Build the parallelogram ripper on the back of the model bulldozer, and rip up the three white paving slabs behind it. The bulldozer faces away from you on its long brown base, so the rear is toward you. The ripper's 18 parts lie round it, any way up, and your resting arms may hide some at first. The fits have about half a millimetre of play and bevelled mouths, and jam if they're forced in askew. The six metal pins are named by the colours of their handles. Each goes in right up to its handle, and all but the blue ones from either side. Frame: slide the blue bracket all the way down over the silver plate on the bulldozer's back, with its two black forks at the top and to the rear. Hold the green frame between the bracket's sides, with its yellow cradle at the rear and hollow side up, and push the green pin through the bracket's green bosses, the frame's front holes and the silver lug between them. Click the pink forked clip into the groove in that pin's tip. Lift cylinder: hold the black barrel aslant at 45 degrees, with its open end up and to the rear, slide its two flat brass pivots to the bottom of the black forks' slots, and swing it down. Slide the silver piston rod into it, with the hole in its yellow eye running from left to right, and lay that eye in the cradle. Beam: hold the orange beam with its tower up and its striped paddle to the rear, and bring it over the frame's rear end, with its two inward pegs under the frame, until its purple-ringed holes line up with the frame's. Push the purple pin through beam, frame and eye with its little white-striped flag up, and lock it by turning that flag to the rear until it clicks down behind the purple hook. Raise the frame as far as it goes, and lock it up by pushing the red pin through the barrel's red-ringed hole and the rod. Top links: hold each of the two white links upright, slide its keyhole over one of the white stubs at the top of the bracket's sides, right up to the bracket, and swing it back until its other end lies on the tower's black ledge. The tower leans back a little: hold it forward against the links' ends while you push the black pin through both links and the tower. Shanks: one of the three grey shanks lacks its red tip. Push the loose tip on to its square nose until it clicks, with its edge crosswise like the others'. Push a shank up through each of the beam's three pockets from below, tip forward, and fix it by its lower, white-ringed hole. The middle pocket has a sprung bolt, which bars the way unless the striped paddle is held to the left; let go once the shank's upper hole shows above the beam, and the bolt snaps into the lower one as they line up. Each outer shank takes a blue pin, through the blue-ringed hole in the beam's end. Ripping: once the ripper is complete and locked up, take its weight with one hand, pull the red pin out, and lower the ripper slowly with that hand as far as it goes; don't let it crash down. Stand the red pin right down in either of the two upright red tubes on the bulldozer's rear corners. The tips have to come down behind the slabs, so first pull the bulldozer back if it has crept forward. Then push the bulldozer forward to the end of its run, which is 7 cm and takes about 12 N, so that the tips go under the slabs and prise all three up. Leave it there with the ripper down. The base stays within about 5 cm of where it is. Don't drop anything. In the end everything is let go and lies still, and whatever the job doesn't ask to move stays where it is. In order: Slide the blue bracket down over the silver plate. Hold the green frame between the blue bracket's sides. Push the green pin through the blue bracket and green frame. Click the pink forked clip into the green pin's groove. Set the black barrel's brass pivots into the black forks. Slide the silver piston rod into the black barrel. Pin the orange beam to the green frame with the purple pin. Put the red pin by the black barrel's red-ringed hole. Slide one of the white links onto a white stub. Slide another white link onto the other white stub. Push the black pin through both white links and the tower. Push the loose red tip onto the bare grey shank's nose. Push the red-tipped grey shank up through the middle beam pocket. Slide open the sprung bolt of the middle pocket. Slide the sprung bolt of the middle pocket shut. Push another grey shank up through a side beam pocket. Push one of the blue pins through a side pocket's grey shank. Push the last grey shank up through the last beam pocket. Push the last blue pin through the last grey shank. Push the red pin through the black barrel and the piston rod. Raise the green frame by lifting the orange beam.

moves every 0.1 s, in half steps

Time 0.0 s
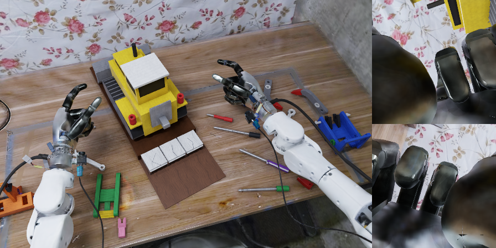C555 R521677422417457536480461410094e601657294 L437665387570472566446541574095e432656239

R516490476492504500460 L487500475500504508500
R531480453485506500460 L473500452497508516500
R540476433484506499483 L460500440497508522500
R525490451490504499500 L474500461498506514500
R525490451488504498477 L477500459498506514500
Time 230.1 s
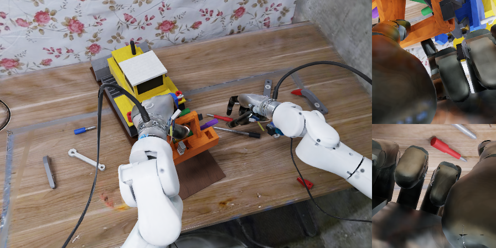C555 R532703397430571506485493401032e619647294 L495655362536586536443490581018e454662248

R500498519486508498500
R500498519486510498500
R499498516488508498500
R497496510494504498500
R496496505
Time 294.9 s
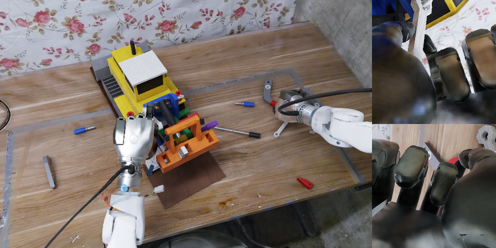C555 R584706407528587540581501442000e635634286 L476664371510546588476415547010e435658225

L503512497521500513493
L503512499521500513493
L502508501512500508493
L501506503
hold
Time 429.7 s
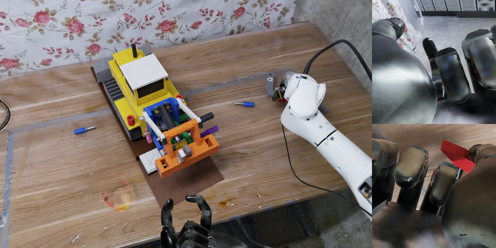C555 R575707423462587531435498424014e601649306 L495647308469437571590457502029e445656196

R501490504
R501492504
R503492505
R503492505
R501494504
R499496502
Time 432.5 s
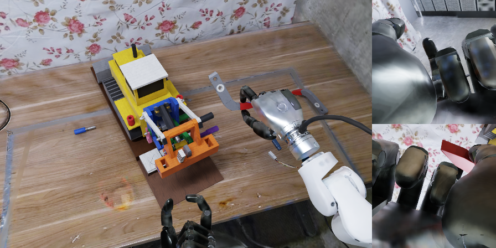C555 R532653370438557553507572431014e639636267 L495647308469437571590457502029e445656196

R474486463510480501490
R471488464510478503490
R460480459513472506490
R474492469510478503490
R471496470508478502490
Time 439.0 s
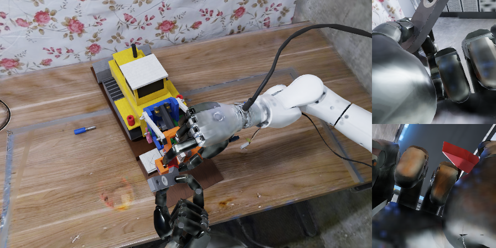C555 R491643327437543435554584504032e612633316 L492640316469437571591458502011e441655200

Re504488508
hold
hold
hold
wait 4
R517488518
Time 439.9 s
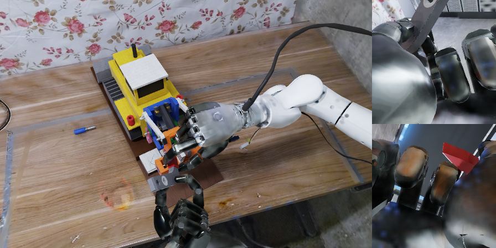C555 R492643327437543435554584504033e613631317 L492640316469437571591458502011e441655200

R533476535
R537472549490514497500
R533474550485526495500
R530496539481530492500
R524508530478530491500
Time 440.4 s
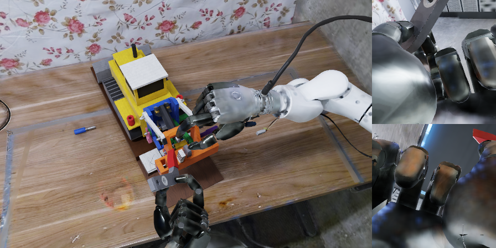C555 R499636338428536441554583485033e622626313 L492640316469437571591458502011e440656200

R526520531478528489500e555468463 L505530497495510494492
R529528534481526488500e548468467 L508560494491520487492
R523526526485518489500 L509560497493518489492
R521526525486516490500 L518554510490516497492
R523524534486518490500 L528556519486516504492e476502543
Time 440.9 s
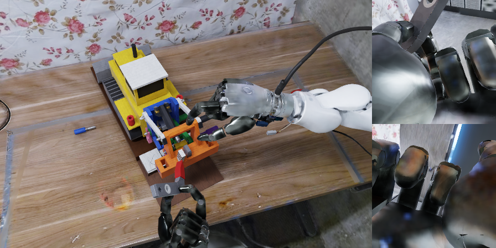C555 R504639346420534451555575462033e631620307 L495652316475444579587452494011e439657206

R526528537485518489500 L533564521485516508492e471498546
R527530540483518486500 L538562526485514514492
R529534542483520486500 L541558531486512519492
R529532542485520487500e517492480 L537552530486512519492
R531536543486518485500e515494479 L532554531484508518492
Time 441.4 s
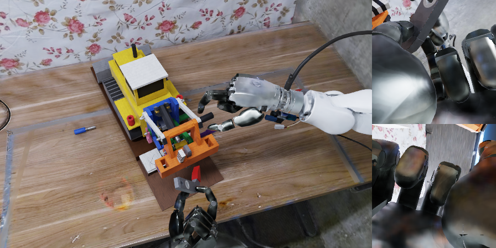C555 R510645357416536460553563443033e636615303 L503667323490454588592462490011e434657215

R535534550484520485500 L530558532481504519492
R531532547487518488500 L527550527484502518492
R532532545490518486500 L520542523486500519492
R535534550488520484500 L513544525484496518492
R533534548488518484500 L509540524485494516492
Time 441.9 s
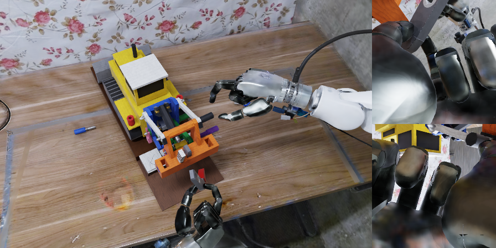C555 R518652370414542470549549428033e639611300 L508680331496466594597477495011e433656216

R533534548489516482500e505502489 L508540521486492517492
R535536550489518482500e504506489 L508542521486490517492
R535532555492520485500 L506542521486488517492
R536536553493518483500 L513538527491486514492
R537534555491516481500 L518542531493484515492
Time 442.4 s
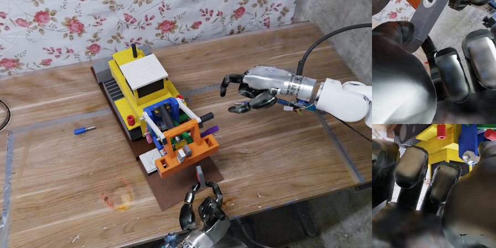C555 R526661382418553479544535417033e639611299 L510691337491475596599492507011e436658215

R539530558493518481500 L519544535493482515492
R536528559493518481500e494522498 L522546536498480512492e572532503
R535532557493518481500e490534499 L526544537503478511492e584534513
R532528558492518485500 L524550539501476509492
R535532557493518483500 L514538542502482507492
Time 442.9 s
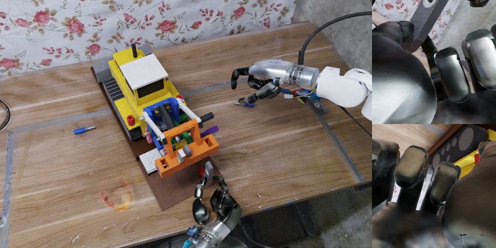C555 R536670396425565487536522409033e637615300 L516702346477473593597502525011e452664219

R534530559493518481500 L511524545501488503492
R530528553493518481500 L502516547502490501492
R528534553493520481500e474538515 L494506546503494499492
R526538552494520479500e469542518 L486498544502498494492
R515528538493516487500 L484494537
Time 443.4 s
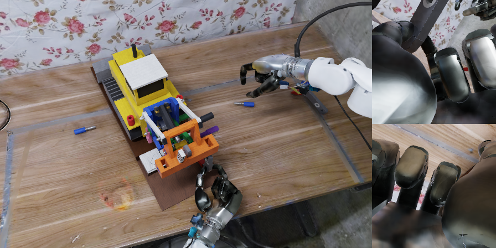C555 R544679408437577494524511403033e632621304 L515705356471472592595500530011e458666227

R511534533495520484500 L492496520
R516550536493524477500 L498498508
R502560521491524474500
R493558517493526475500
R484556504494524477500
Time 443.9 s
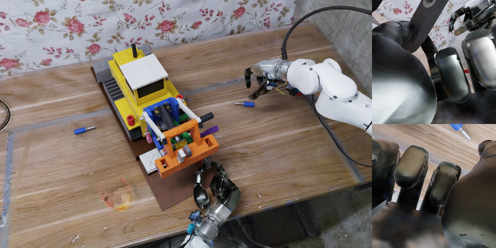C555 R549693416455590502502503400033e623628311 L514704357471472592595500530011e458666229

R478550495495518482500
R479542494494514486500
R486524498496508492500
R492520500498506493500
R499522502499508491500
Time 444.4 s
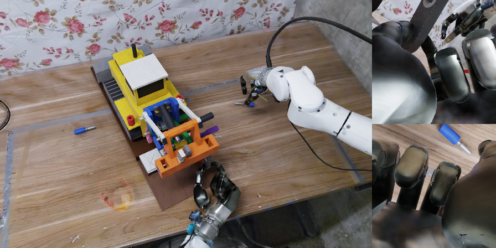C555 R547700415466594504493501400033e615632315 L514704357471472592595500530011e458666229

R495526496497508491500
R494520498498508493500
R494518500498506493500
R496518499498506493500
R496518499497506495500
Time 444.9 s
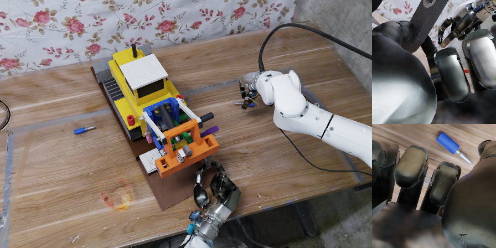C555 R546705415472596504487500401033e609634317 L514704357471472592595500530011e458666229

R496516499497506495500
R498510499
R498504499
hold
hold
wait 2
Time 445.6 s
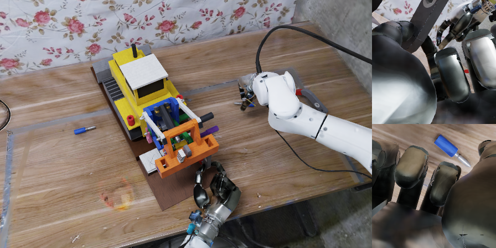C555 R546706415474596504485500401033e607635318 L514704357471472592595500530011e458666229

hold
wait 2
R521510513500496500500 L499492504
R542522528500492500500 L498486506
R560526535503494499500 L499486504
R557524532501496498500 L497496501
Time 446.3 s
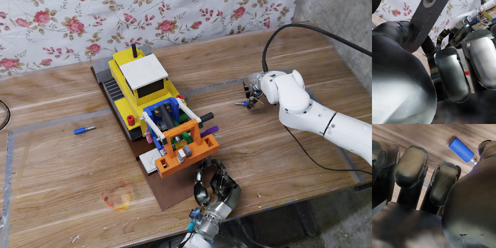C555 R553710420474596503489500401033e609634317 L515702358471472592595500530011e458666228

R542520521500496500500
R526520516
R515522511
R507522504498498499500
R497520501
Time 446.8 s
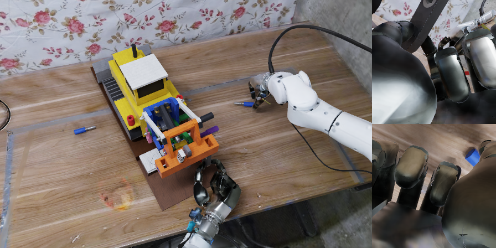C555 R558715423474597502491500400033e609634317 L514702358471472592595500530011e458666228

R496518501
R492516500
R492514500
R491512501500498500488
R491508501502498501488
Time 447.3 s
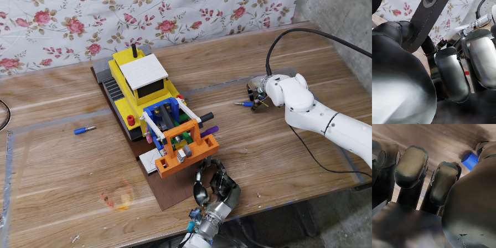C555 R556718423474596502491500400026e607635318 L514702358471472592595500530011e458666228

R494506500500500500492
R496506499
R498504499500500500480
R498504499500500500481
R501504498500500500489
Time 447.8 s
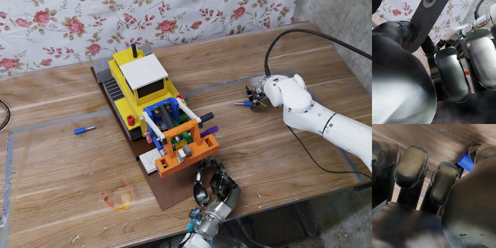C555 R556719424474596503491500400013e607635318 L514702358471472592595500530011e458666228

R501502498500500500489
R501502498500500500489
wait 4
R501478498
R501452498
R498430506
R498422512
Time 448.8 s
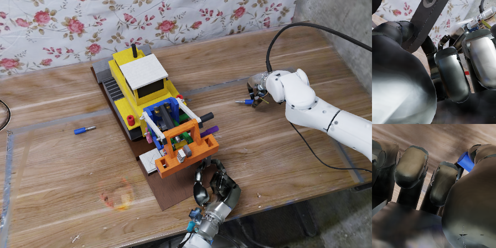C555 R556712422474597501491499400013e609633318 L514702358471472592595500530011e458666228

R498446512
R499472510
R500488506
R500490506
R500492506
R498492506
R498492506
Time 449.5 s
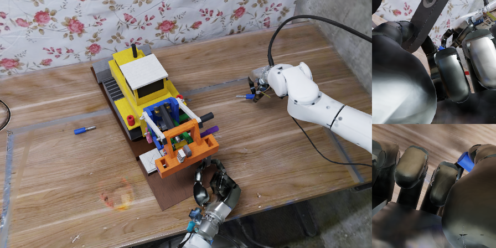C555 R556707423474597502491500400013e611631318 L514702358471472592595500530011e458666228

R499494504
hold
hold
hold
R500458487504496501490
R500414473508492502490
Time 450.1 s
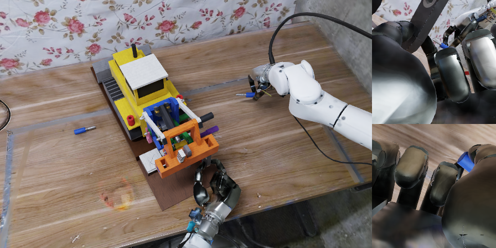C555 R555702422473596503493501400013e614630317 L514702358471472592595500530011e458666228

R501390469511492504490
R504392466511492504490
R501400454512490502490
R501402448514490502490
R493420427516486503490
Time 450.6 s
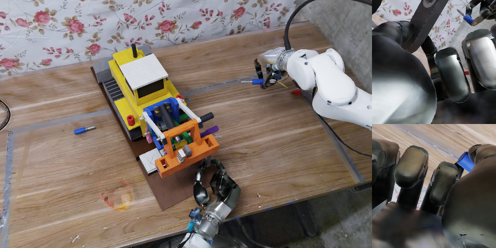C555 R554675412469594512500513401013e628620310 L514702358471472592595500530011e458666228

R492436412520484504490
R491470407516484503490
R494496410512486502490
R495506415512488502490e537478442
R494512417513488500490e530484444
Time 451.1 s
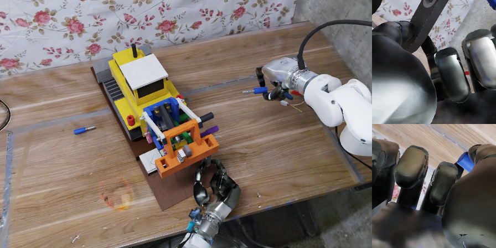C555 R551665393463590524511530405013e640610297 L514702358471472592595500530011e458666228

R492526412510488501490
R490532409508488500490
R490526411512488502490
R486526410511486504490e521516431
R487530408511486504490
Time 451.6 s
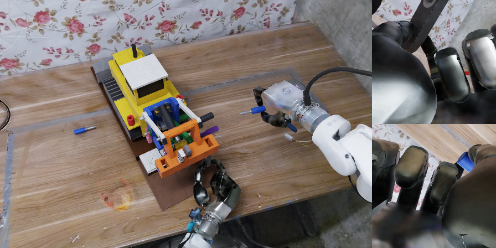C555 R547666376458584533520544413013e645607285 L514702358471472592595500530011e458666228

R484524409515482507490
R480516414519480506490e520546393
R473528446519480506490e508552427
R462542474516482509490
R476532497511490504490
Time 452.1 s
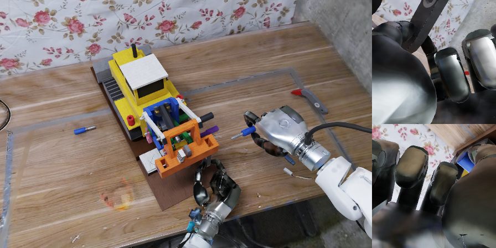C555 R539669363447575540531561427013e648617270 L514702358471472592595500530011e458666228

R481528509506494502490e487546488
R481526515504496501490e483556482
R485530516501498503490
R485522514
R488518511504498501490
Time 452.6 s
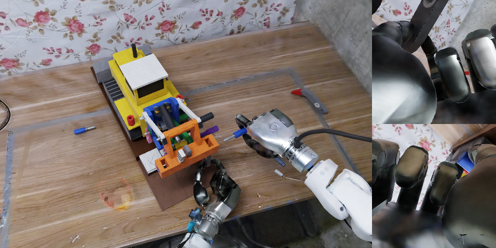C555 R535674366445573541533564430013e644626269 L514702358471472592595500530011e458666228

R489516509
R491518508e487526494
R490516505e489524495
R492516506499498502490
R492516506
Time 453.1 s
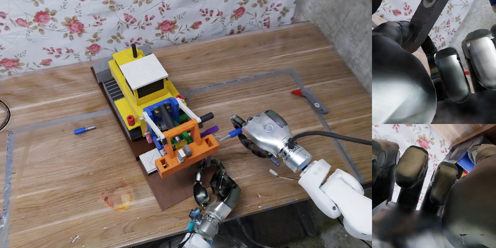C555 R533677368444572541533565432013e642630269 L514702358471472592595500530011e458666228

R497512503
R498506499
R499504497
R499504497
R499504497
R499504497
R499504497
hold
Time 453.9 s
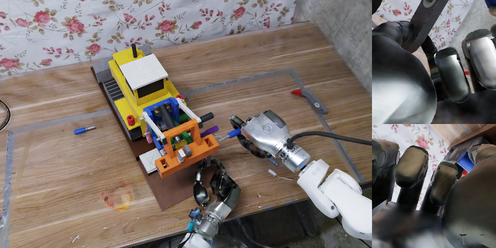C555 R533678368444572541533565432013e642631269 L514702358471472592595500530011e458666228

hold
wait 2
L501502496500498500492
L504502495
L504500495
L504498499
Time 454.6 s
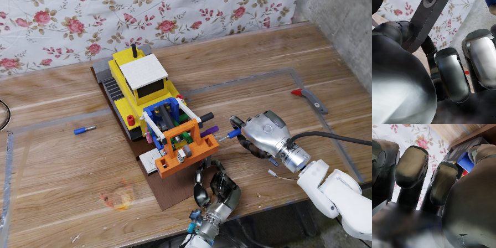C555 R533678368444572541533565432013e642631269 L514703357470472591595500531011e458666228

hold
hold
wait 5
L500500500501498503492
L502498501
hold
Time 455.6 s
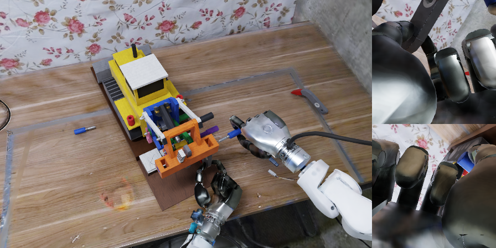C555 R533678368444572541533565432013e642631269 L515703358470472591595501532011e458666228

hold
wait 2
L501492498
L501488498
L498486499
L498484499
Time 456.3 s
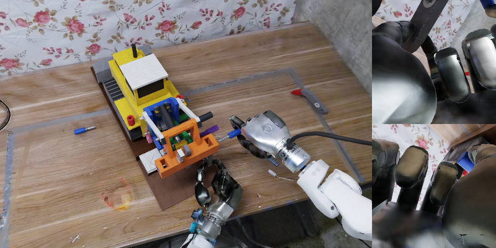C555 R533678368444572541533565432013e642631269 L515701358470472591595501532011e458666227

L498480499
L500480500
L501480498
L503480499
L501484498
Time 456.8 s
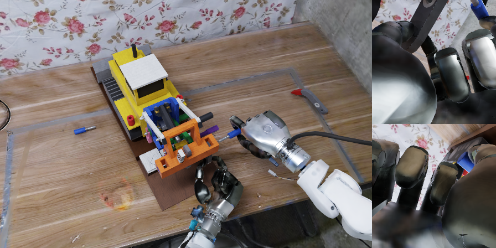C555 R533678368444572541533565432013e642631269 L515697358469472591595501532011e457666225

L501484498
L501488498
L501496498
hold
hold
L501494498
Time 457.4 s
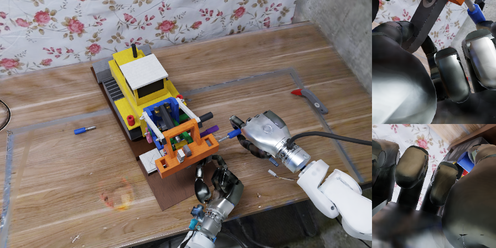C555 R533678368444572541533565432013e642631269 L515695358469472591595501532011e457666224

L501488498
L500490500
L500488500502500501492
L500486500
L501488498
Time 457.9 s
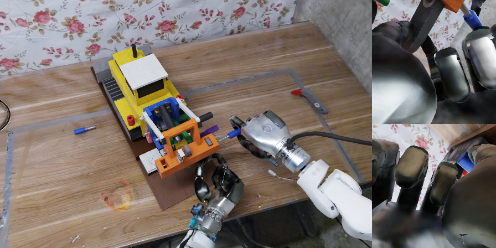C555 R533678368444572541533565432013e642631269 L514692358469471591595501532011e456666223

L501488498
L499486497501500503492
L500488500
L500490500
L501488498
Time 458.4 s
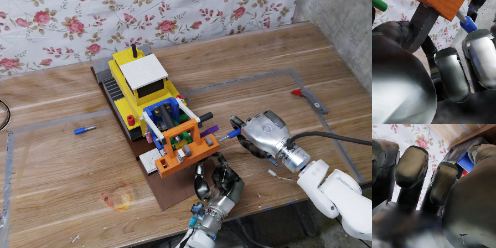C555 R533678368444572541533565432013e642631269 L514690358470470591595502532011e456666222

L501490498
L501490498501500503492
L501488498
L501488498
L501494498
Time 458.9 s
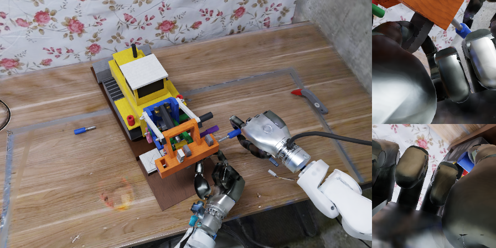C555 R533678368444572541533565432013e642632269 L514687358470469590595503533011e455665222

hold
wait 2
R494498498504502499490
R489498495508506500490
R489500495506506502490
R495504496
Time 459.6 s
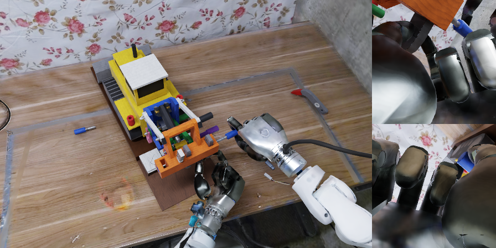C555 R531677367445570545532568434013e640635268 L514687357470469590595503533011e455665221

hold
hold
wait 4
R500500500497502501490
R502498501
hold
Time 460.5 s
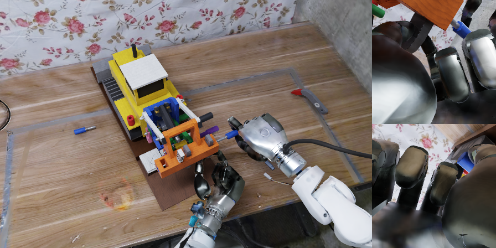C555 R531678368445570545531567433013e639636268 L514687357470469590595503532011e455665221

hold
hold
hold
R494500498
R489500495
R487500494
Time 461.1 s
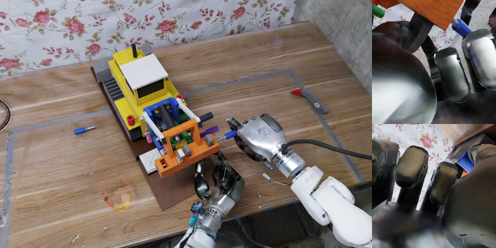C555 R530677367445570545531567433013e639636268 L514687357470469590595503532011e455665221

R487500494
R487500494
R487500494
R486498491
R484496485499496502490
